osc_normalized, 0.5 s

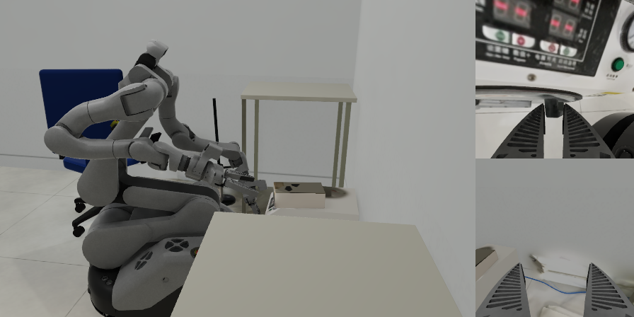R 344 -267 648, 93 1 -36, 1 -100 1, 119. L 429 260 214, 31 -41 -86, -22 -91 35, 34. Base. Camera 228 -1597 1238, 4 94 -34, 100 -5 0

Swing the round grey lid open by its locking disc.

[0.000, 0.000, 0.000, 0.000, 0.000, 0.000, -0.98, 0.015, 0.019, 0.004, 0.017, -0.013, -0.003, 0.67, 0.000, 0.000, 0.000]
